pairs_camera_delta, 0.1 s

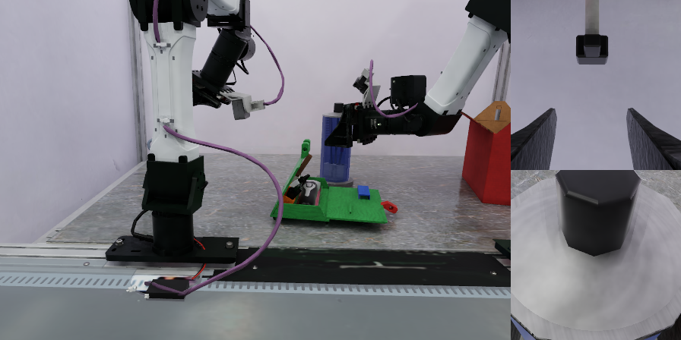R 207 -82 975, -75 -6 66, 66 -19 73, 76. L -165 -138 850, -49 80 36, -25 26 -93, 43. Camera 300, 0 -96 -26

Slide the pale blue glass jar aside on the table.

R: position x=+10 y=-3 z=+6 rotation rx=+0.6 ry=+1.9 rz=+0.6 grip=-41 | L: grip=+1
